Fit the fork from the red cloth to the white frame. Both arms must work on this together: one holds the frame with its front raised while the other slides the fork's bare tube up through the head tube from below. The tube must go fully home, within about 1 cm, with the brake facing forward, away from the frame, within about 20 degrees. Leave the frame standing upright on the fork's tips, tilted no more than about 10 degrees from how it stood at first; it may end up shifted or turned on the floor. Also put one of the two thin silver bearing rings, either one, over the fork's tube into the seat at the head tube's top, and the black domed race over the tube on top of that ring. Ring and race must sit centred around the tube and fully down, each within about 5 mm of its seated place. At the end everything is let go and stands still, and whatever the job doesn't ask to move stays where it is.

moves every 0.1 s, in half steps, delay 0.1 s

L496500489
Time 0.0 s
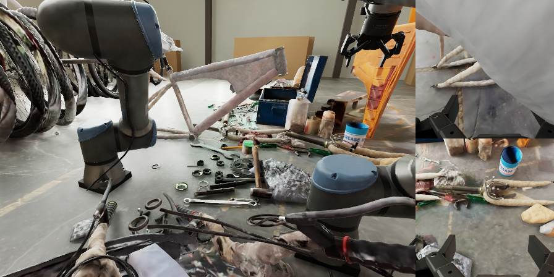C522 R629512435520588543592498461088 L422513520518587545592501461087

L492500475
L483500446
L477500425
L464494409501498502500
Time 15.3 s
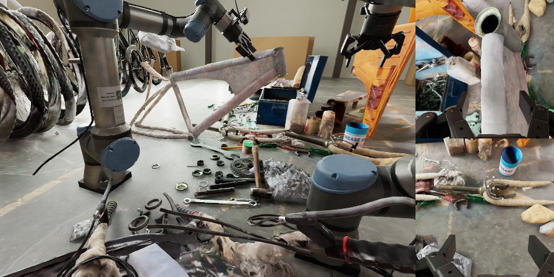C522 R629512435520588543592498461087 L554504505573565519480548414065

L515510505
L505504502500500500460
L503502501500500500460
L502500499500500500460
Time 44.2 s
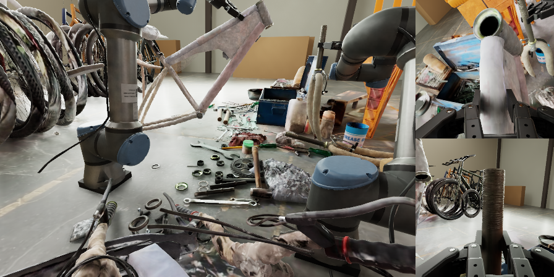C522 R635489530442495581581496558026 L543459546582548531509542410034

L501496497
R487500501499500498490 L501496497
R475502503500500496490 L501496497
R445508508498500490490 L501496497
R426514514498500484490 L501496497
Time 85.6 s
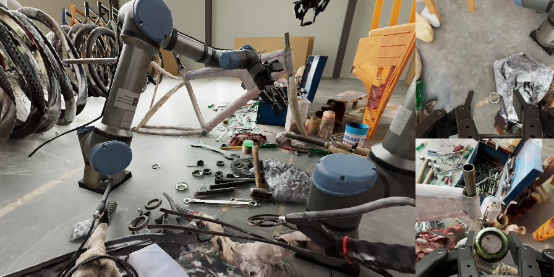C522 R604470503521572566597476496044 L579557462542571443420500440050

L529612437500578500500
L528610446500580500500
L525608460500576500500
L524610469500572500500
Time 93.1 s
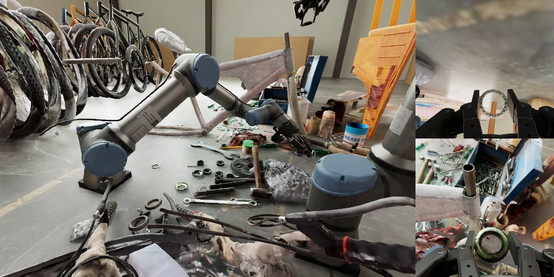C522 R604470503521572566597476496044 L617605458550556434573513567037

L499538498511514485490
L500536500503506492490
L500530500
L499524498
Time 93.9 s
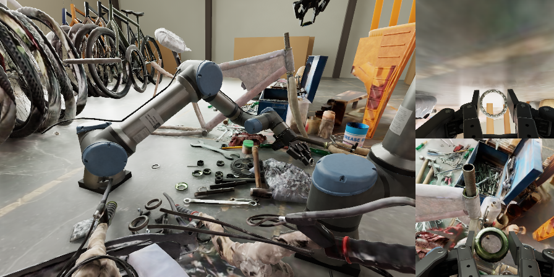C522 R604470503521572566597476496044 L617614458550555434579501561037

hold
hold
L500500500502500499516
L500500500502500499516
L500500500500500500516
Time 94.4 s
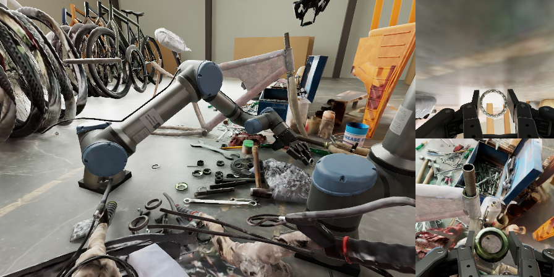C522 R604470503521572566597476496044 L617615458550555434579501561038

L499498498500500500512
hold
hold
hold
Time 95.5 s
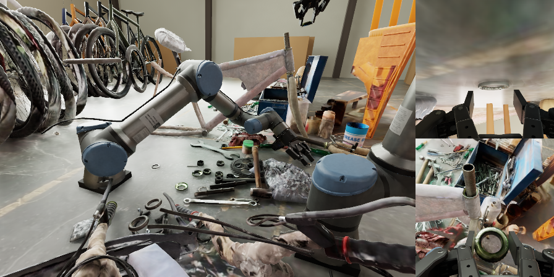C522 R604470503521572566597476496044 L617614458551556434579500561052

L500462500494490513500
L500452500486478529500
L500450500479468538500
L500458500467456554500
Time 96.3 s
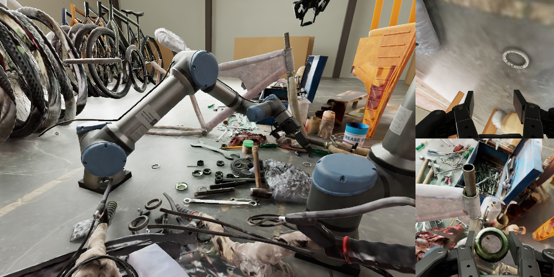C522 R604470503521572566597476496044 L617602459548561437533553578052

L498494501449418584500
L498500501445412586500
L498500501445410586500
L501500502447408585500
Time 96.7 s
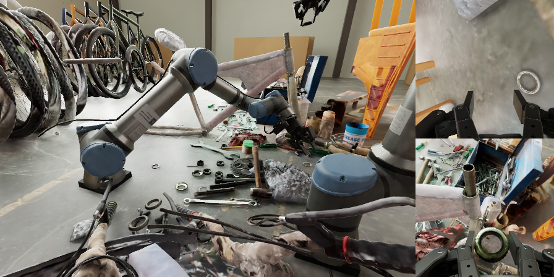C522 R604470503521572566597476496044 L616601459545567441460575553052

L501498502448410582500
L501500502450414575500
L501502502452416570500
L500510500458424562500
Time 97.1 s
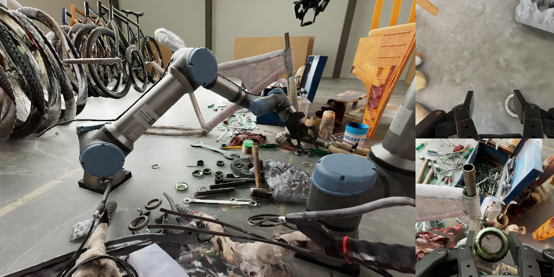C522 R604470503521572566597476496044 L616601459543570443413548493052

L500514500459430555500
L500518500465444544500
L498524501471454537500
L499524503482470524500
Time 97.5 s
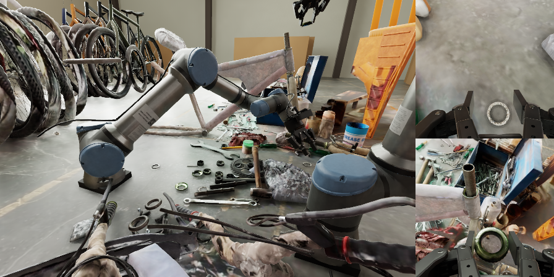C522 R604470503521572566597476496044 L616603459543571444415511449052

L499522503489482515500
L501516502496492506500
L498512501
L501506502
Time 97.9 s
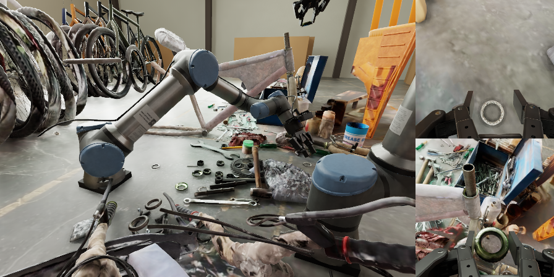C522 R604470503521572566597476496044 L616605459543571445421500439052

L498506501
hold
L500506500
L500506500
L500504500
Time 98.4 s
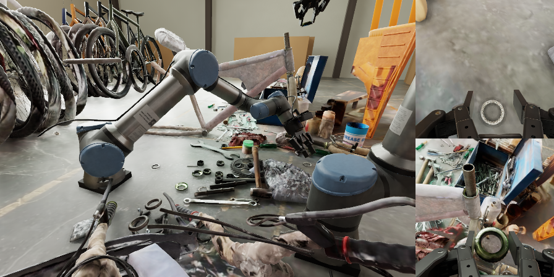C522 R604470503521572566597476496044 L616606459543571445421500439052

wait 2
L499510503
L499520503
L498534505
L498544505498502501500
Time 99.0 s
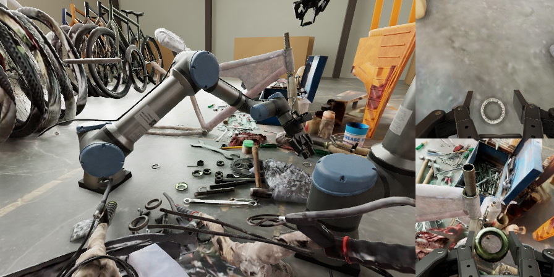C522 R604470503521572566597476496044 L616608459543571445421500439052

L498540505
L499532503
L498518501
L498516501
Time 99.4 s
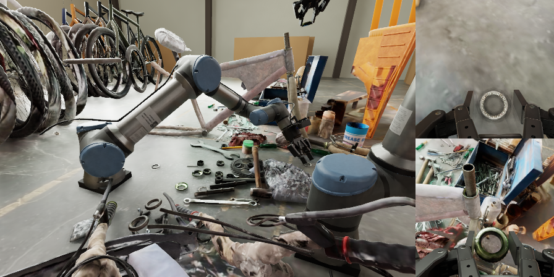C522 R604470503521572566597476496044 L615614460542571444421500439052

L498510501
L500508500
L500504500
hold
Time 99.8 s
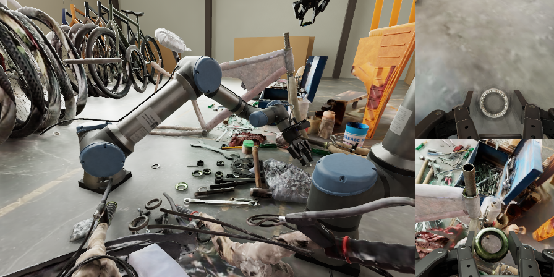C522 R604470503521572566597476496044 L615616460542571444421499439052

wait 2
L500500500
L500502500
L500502500500500500460
L499502498500500500460
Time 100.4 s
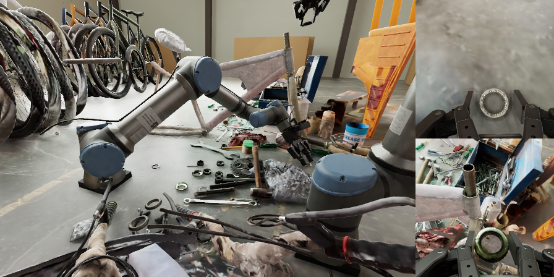C522 R604470503521572566597476496044 L615616460542571444421499439052

L500500500500500500460
L500500500500500500463
L500500500500500500463
L500500500500500500464
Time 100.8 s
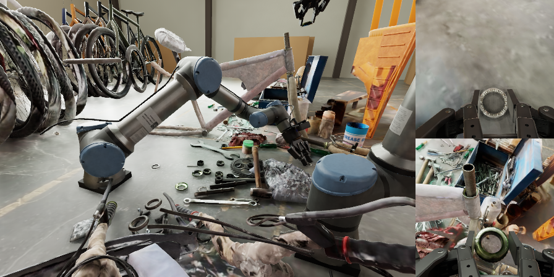C522 R604470503521572566597476496044 L615617460542571444421499439036

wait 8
L500486500
L500474500
L498438501499498498490
L497410503
L482386509499490498490
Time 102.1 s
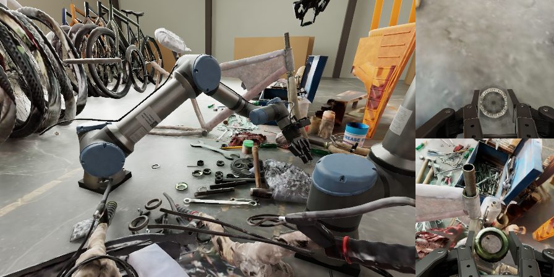C522 R604470503521572566597476496044 L615611460543571444421499439036

L471382513500486500490
L454376520500478500490
L447374525502476499490
L441374530502472499490
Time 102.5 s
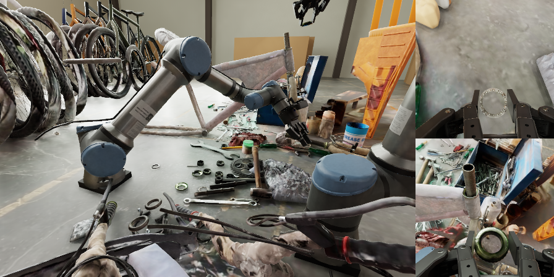C522 R604470503521572566597476496044 L609590462548570448427499432036

L441372530502472499490
L444374533500470500490
L445374536500468500490
L448376544500466500490
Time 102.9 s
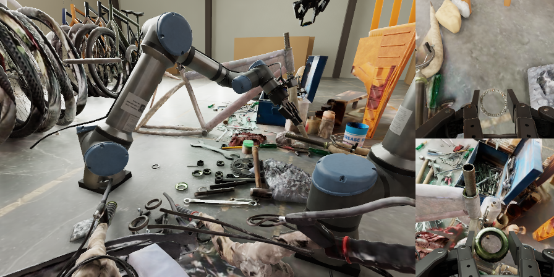C522 R604470503521572566597476496044 L599568468557571457441499420036

L450376547500466500490
L455378554500466500490
L456378558500464500490
L458380562502462499490
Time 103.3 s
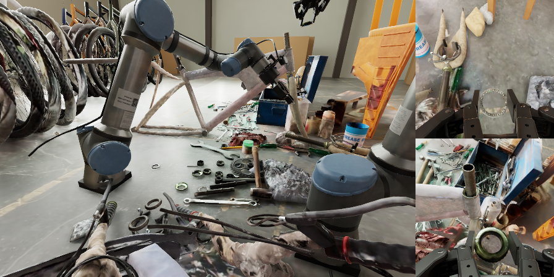C522 R604470503521572566597476496044 L590546477564571470459499409036

L460380563502462499490
L463380566502462499490
L465378570500462500490
L466380571499460498490
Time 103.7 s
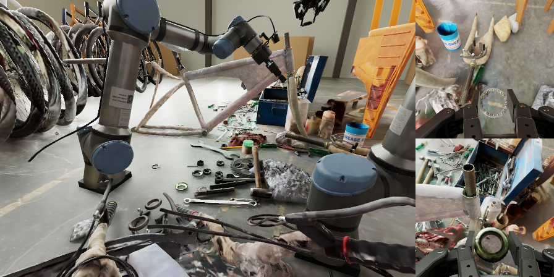C522 R604470503521572566597476496044 L583525488569571487482499402036

L468382573499460498490
L473384573499460496490
L475384574497460497490
L480386574495460493490
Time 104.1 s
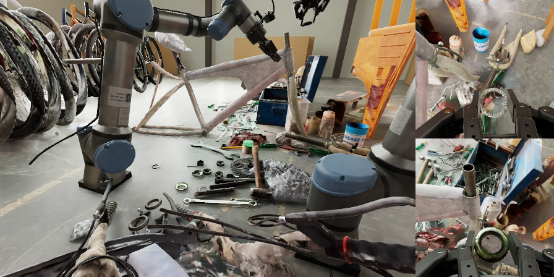C522 R604470503521572566597476496044 L578505501571570504507498400036

L484386575495460491490
L494392579493460488490
L504398582490460487490
L518408585489462483490
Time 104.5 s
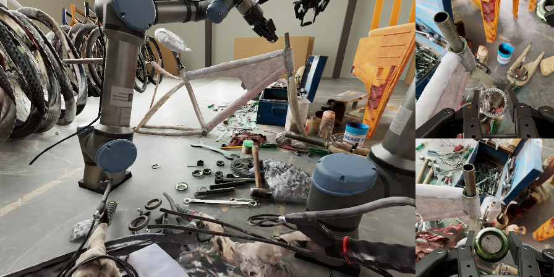C522 R604470503521572566597476496044 L576484515572566519531493405036

L526414584488464481490
L543438582491470482490
L553454576492476486490
L563486561495486491490
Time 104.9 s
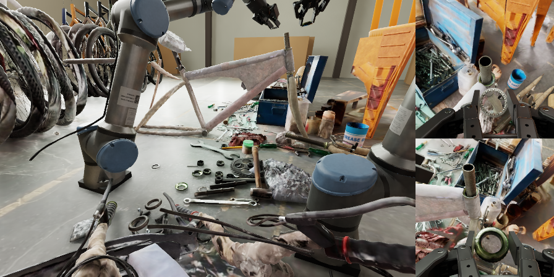C522 R604470503521572566597476496044 L582470530574560531549483415036

L565504550496494495490
L557518536
L550516530
L533512517
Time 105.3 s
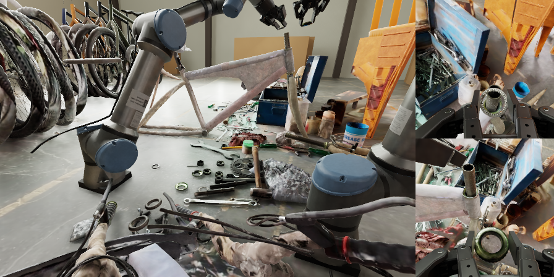C522 R604470503521572566597476496044 L593470539575558533552479417036

L522506513
L508502503
L504500500
hold
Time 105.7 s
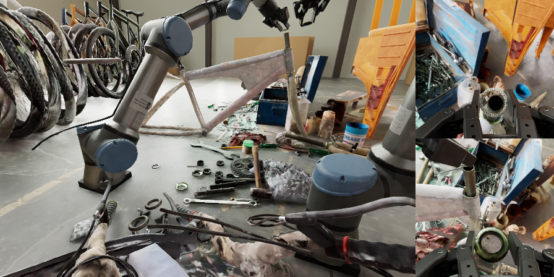C522 R604470503521572566597476496044 L596472542575558533552479417036

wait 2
L504502499
L507504497
L509508496
L510510498
L506508500
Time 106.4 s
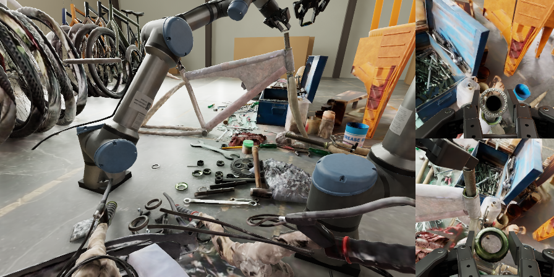C522 R604470503521572566597476496044 L597472541575558533552479417036

L504508500
L500504500
L500504500
hold
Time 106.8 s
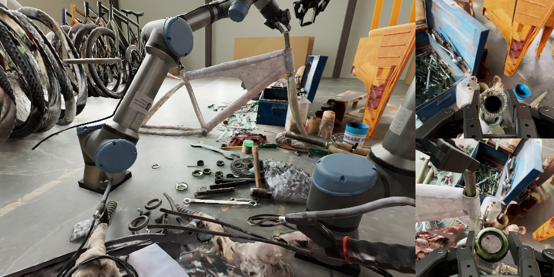C522 R604470503521572566597476496044 L598474541574558533552479417036

L499496498
L499496498
hold
hold
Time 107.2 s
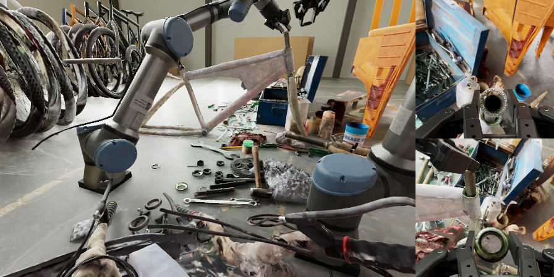C522 R604470503521572566597476496044 L598474541574558533552479417036

hold
L500504500
L500508500501500502490
L502514499
L504516499
L504522499
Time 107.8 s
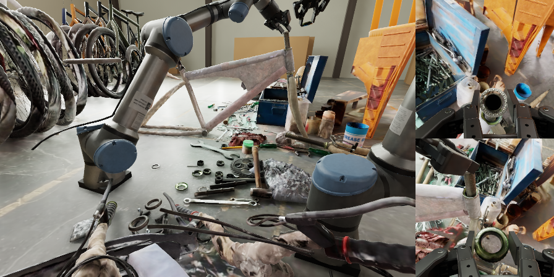C522 R604470503521572566597476496044 L598475541574559533553480417036

L504520499
L504522499
L506520498
L504522499
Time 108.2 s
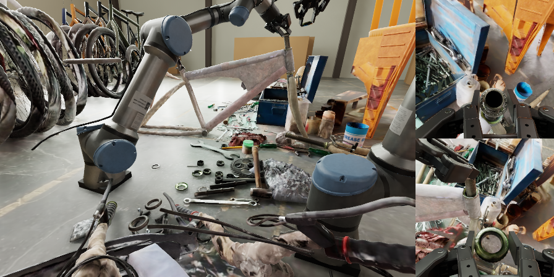C522 R604470503521572566597476496044 L599479540574559533553480417036

L504520499
L504522499
L506520498
L506522498
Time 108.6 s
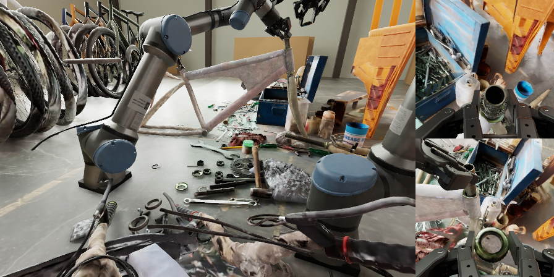C522 R604470503521572566597476496044 L600482540574559533553480417036

L506520498
L504522499
L504520499
L504522499
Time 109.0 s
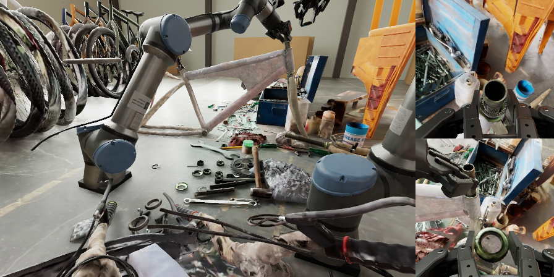C522 R604470503521572566597476496044 L601486540574559533553480417036

L506522498
L504522499
L504520499
L504516499
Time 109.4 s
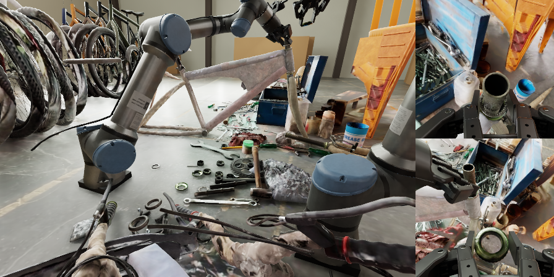C522 R604470503521572566597476496044 L601489540574559533553480417036

L504514499
L502510499
L500508500
hold
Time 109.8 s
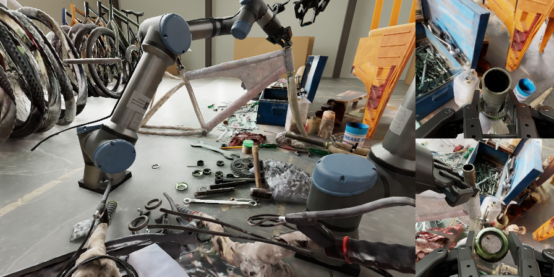C522 R604470503521572566597476496044 L602491539574558533553480417036

hold
hold
L500502500498500501518
L500502500498500501518
L500502500500500500518
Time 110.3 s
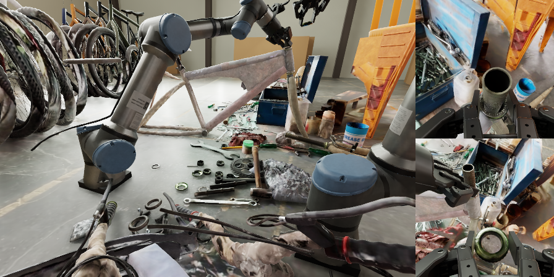C522 R604470503521572566597476496044 L602491539574559533553480417038

L501502502500500500514
hold
hold
hold
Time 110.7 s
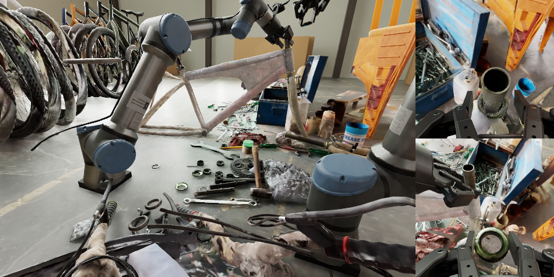C522 R604470503521572566597476496044 L602491539574559533553480417054

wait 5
L490492495
L481484490
L453462480
L435442470
L409434460
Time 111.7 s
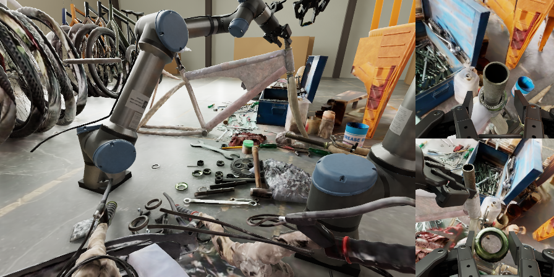C522 R604470503521572566597476496044 L597488537574559532553479418054

L403434454
L392440448
L389442447
R496500512500502500490 L400454453
